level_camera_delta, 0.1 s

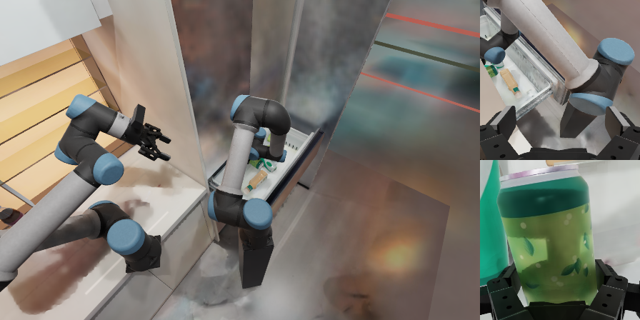R 76 1257 999, -13 99 9, -75 -4 -66, 66. L -256 623 543, 70 71 6, 19 -11 -97, 84. Camera 1381, 0 78 62, 100 0 0

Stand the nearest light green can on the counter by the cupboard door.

R487488472491509505460 L500500500500500500499
